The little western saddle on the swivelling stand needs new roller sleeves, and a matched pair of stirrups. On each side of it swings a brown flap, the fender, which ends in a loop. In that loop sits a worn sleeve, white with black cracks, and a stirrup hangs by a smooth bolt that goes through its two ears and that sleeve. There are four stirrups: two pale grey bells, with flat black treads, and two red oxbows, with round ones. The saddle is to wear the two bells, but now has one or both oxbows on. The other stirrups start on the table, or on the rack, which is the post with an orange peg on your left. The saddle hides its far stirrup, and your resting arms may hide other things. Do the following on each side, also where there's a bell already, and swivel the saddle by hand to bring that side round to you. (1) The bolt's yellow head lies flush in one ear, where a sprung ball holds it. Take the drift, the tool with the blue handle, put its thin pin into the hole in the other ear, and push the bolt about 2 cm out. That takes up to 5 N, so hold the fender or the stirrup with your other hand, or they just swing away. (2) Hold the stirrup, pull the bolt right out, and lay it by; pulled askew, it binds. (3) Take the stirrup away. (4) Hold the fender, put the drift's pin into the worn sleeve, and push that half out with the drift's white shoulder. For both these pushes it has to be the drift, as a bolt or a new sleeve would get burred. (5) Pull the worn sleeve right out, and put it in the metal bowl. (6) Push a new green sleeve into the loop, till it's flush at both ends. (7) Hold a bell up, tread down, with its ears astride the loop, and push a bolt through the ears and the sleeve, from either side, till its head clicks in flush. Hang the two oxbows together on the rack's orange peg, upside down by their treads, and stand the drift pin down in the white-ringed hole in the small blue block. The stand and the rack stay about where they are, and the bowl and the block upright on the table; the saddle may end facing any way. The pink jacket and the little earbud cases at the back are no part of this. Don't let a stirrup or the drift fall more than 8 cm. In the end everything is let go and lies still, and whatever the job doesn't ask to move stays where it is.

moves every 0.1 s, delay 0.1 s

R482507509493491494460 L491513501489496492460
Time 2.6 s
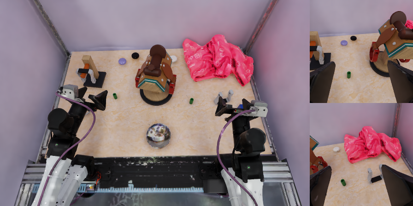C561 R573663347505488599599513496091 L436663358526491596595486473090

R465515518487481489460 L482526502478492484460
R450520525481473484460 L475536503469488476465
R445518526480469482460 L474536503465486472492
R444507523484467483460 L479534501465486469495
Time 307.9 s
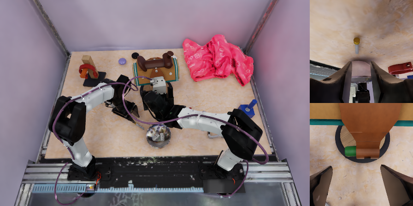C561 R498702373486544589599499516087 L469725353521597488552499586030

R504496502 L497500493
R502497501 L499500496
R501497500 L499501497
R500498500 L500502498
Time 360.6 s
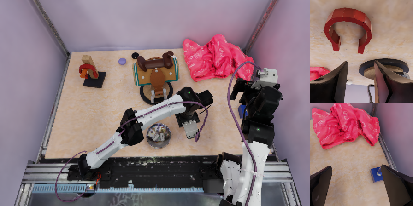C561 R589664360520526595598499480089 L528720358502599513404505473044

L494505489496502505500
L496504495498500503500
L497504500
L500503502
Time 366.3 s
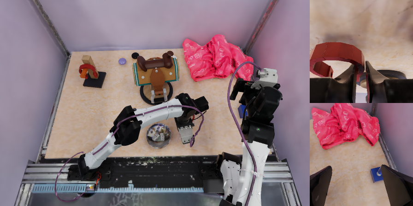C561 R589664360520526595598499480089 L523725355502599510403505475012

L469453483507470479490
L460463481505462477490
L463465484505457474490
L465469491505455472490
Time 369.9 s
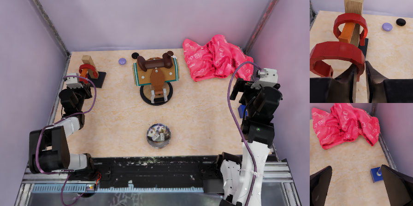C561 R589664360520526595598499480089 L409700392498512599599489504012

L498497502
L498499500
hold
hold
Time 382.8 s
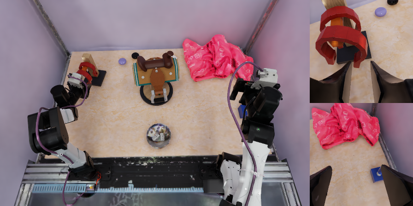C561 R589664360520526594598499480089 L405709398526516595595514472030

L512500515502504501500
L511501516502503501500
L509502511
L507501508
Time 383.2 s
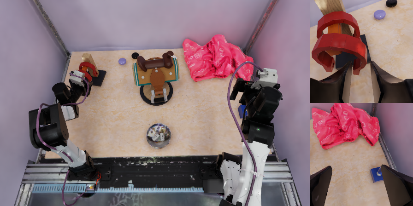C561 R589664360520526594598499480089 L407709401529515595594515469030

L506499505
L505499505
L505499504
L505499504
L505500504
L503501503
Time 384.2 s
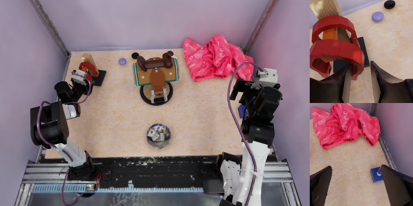C561 R589664360520526594598499480089 L409709403530514594594515468030

L500500500500500501470
L500500500500500501470
L500500500500500501482
L501506498497500499488
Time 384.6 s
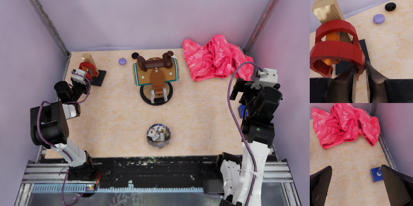C561 R589664360520526594598499480089 L409708404530512595593517469013

L501505498497500499488
L501504499498500499488
L501498499
L500491499
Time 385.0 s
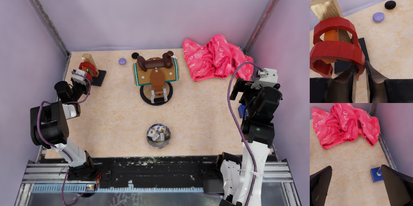C561 R589664360520526594598499480089 L409708404530514595593516468013

L500487499499499498490
L500482500499497497490
L500481503500493494490
L501480507502490491490
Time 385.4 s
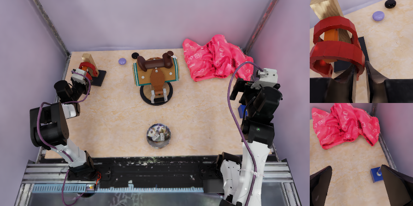C561 R589664360520526594598499480089 L409708403528516595594514470013

L500480510503488488490
L498479511504487487490
L496478512504486486490
L496478512505485486490
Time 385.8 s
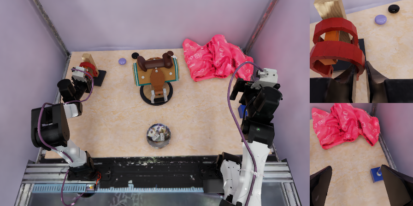C561 R589664360520526594598499480089 L410707405520516597598504479013

L496478513505484486490
L496478513506484486490
L495479511506488489490
L494481508506492492490
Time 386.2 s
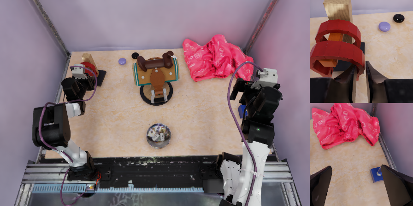C561 R589664360520526594598499480089 L411706408509515599599493492013

L494482507506495495490
L495483506506497497490
L496483506506498498490
L497483506506499499490
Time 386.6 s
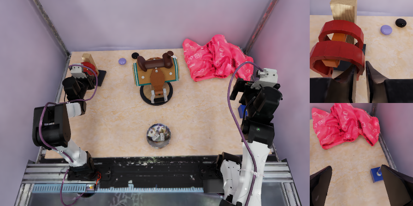C561 R589664360520526594598499480089 L410705408506514599599490496013

L497484505506499500490
L498488503505499500490
L498493501
L499497500
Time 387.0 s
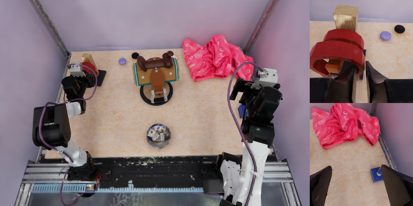C561 R589664360520526594598499480089 L410702409505510599599490496013

hold
hold
hold
hold
hold
hold
L500502499
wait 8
L500505504499498501490
L500507509499496501490
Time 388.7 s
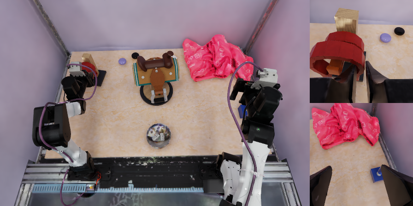C561 R589664360520526594598499480089 L409701410505508600599490496013

L500512510499496501490
L502515510500497501490
L501513509
L500508508503499502490
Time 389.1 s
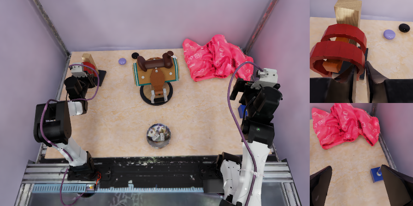C561 R589664360520526594598499480089 L409707411501512599599490500013

L501502507503499502490
L502501505
L502501504
L502501503
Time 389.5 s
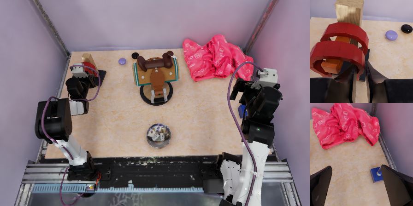C561 R589664360520526594598499480089 L409707412500510599599490501013

L502501503
L502501503
L502501503
L502501502
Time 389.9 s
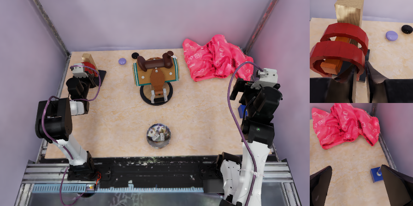C561 R589664360520526594598499480089 L409707412500509600600490501013

L501500502
hold
hold
hold
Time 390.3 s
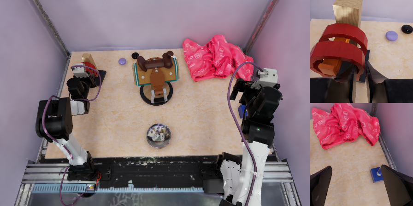C561 R589664360520526594598499480089 L409707413500509600600491501013

hold
hold
hold
hold
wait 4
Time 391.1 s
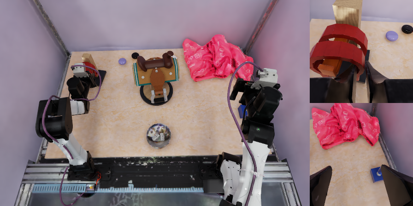C561 R589664360520526594598499480089 L409707413500509600600491501013

hold
L500500499500501499514
L500500499500501499510
L500500499500501499509
hold
L499500495
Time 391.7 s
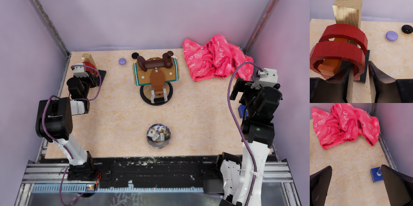C561 R589664360520526594598499480089 L410707413500509600600491501023

L499500492
L501499488
L501499485
L501499482
L500498482
L499499477
L498499472
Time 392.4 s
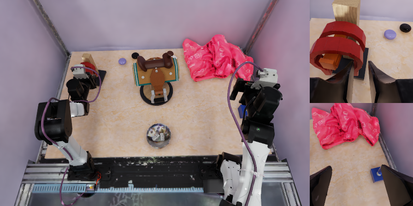C561 R589664360520526594598499480089 L410706409501509600600491500023

L497498465
L497496462
L496491459
L496488457
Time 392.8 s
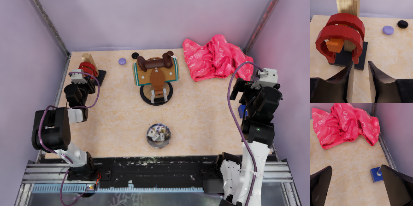C561 R589664360520526594598499480089 L410704400500508600600491500023

L495484455
L495485454
L497498466495501499500
L499513479493501499500
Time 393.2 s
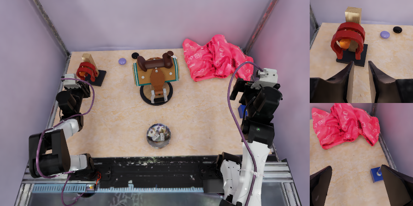C561 R589664360520526594598499480089 L408691388499500600600493501023

L501528489490501498500
L501533492489500498500
L500528492492500498500
L500524493493500499500
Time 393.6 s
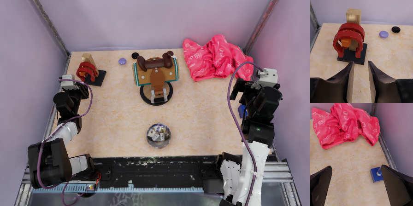C561 R589664360520526594598499480089 L408692387500503600600492500023

L500519494495500499500
L499510497
L499502499
hold
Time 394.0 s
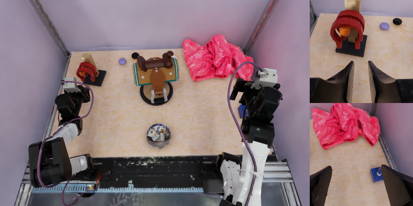C561 R589664360520526594598499480089 L409698385500509600600491501023

L499498500
L500497500
L500497500
L500497501
L500497501
L500497501
L500497501
L500497501
L500497501
hold
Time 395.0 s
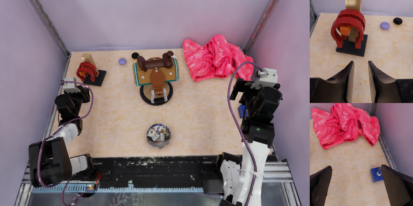C561 R589664360520526594598499480089 L408698385500509600600491501023

hold
hold
hold
hold
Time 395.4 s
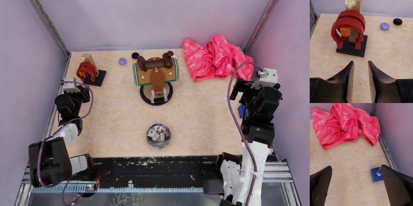C561 R589664360520526594598499480089 L408698385500509600600491501023

hold
hold
hold
hold
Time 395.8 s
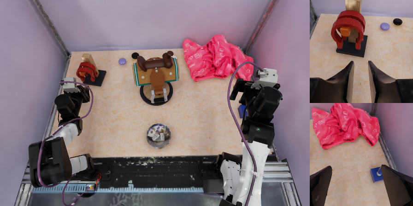C561 R589664360520526594598499480089 L408698385500509600600491501023

hold
hold
hold
hold
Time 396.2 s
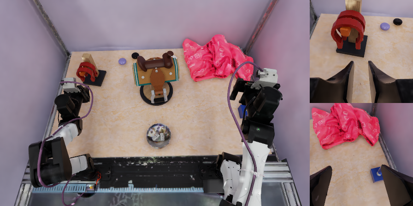C561 R589664360520526594598499480089 L408698385500509600600491501023

hold
hold
hold
hold
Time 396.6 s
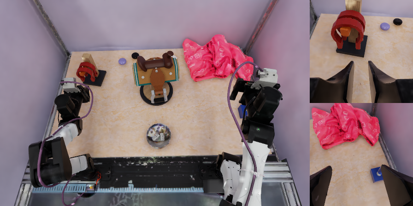C561 R589664360520526594598499480089 L408698385500509600600491501023

done
